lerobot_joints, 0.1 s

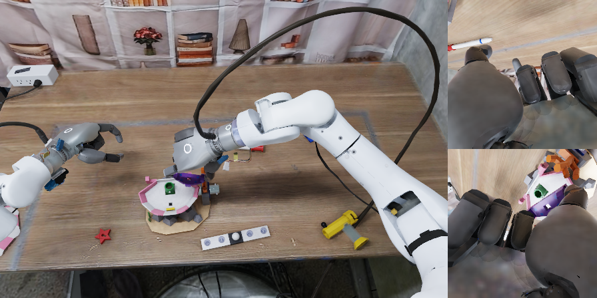R joints -14 -37 -43 -103 -52 57 34, 457 38 170, 33 5 -94, -18 -98 -12, 70, tips -56 -125 235, -58 -213 235, -14 -138 140, 5 -143 133, 21 -150 124. L joints 55 61 15 -103 11 -1 -10, 565 233 134, 10 -50 -86, 98 19 0, 39, tips -68 144 222, -68 192 222, -32 150 130, -10 154 129, 2 168 110. Camera 34 -9 875, 57 -4 -82, -7 -100 0
{"right_j1.pos": -14.2, "right_j2.pos": -36.9, "right_j3.pos": -43.1, "right_j4.pos": -103.4, "right_j5.pos": -52.3, "right_j6.pos": 57.3, "right_j7.pos": 33.5, "right_grip.pos": 74, "right_thumb_x.pos": -56.0, "right_thumb_y.pos": -125.1, "right_thumb_z.pos": 234.7, "right_index_x.pos": -57.7, "right_index_y.pos": -212.6, "right_index_z.pos": 234.6, "right_middle_x.pos": -14.1, "right_middle_y.pos": -137.9, "right_middle_z.pos": 139.7, "right_ring_x.pos": 5.0, "right_ring_y.pos": -143.2, "right_ring_z.pos": 133.0, "right_little_x.pos": 20.5, "right_little_y.pos": -149.8, "right_little_z.pos": 123.6, "left_j1.pos": 55.5, "left_j2.pos": 60.9, "left_j3.pos": 15.0, "left_j4.pos": -102.9, "left_j5.pos": 10.6, "left_j6.pos": -0.5, "left_j7.pos": -10.5, "left_grip.pos": 42, "left_thumb_x.pos": -68.3, "left_thumb_y.pos": 143.8, "left_thumb_z.pos": 221.8, "left_index_x.pos": -67.5, "left_index_y.pos": 192.5, "left_index_z.pos": 221.6, "left_middle_x.pos": -32.2, "left_middle_y.pos": 149.6, "left_middle_z.pos": 130.1, "left_ring_x.pos": -9.6, "left_ring_y.pos": 153.8, "left_ring_z.pos": 128.5, "left_little_x.pos": 2.5, "left_little_y.pos": 167.8, "left_little_z.pos": 110.4}

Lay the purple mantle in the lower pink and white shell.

{"right_j1.pos": -10.2, "right_j2.pos": -30.8, "right_j3.pos": -47.8, "right_j4.pos": -96.1, "right_j5.pos": -58.1, "right_j6.pos": 61.9, "right_j7.pos": 29.8, "right_grip.pos": 66, "right_thumb_x.pos": -56.0, "right_thumb_y.pos": -125.1, "right_thumb_z.pos": 234.7, "right_index_x.pos": -57.7, "right_index_y.pos": -212.6, "right_index_z.pos": 234.6, "right_middle_x.pos": -14.1, "right_middle_y.pos": -137.9, "right_middle_z.pos": 139.7, "right_ring_x.pos": 5.0, "right_ring_y.pos": -143.1, "right_ring_z.pos": 133.0, "right_little_x.pos": 20.5, "right_little_y.pos": -149.8, "right_little_z.pos": 123.6, "left_j1.pos": 55.5, "left_j2.pos": 60.9, "left_j3.pos": 15.0, "left_j4.pos": -102.9, "left_j5.pos": 10.6, "left_j6.pos": -0.5, "left_j7.pos": -10.5, "left_grip.pos": 43, "left_thumb_x.pos": -68.2, "left_thumb_y.pos": 143.9, "left_thumb_z.pos": 221.8, "left_index_x.pos": -67.2, "left_index_y.pos": 191.8, "left_index_z.pos": 221.5, "left_middle_x.pos": -32.2, "left_middle_y.pos": 149.7, "left_middle_z.pos": 130.0, "left_ring_x.pos": -9.6, "left_ring_y.pos": 153.8, "left_ring_z.pos": 128.5, "left_little_x.pos": 2.5, "left_little_y.pos": 167.8, "left_little_z.pos": 110.4}
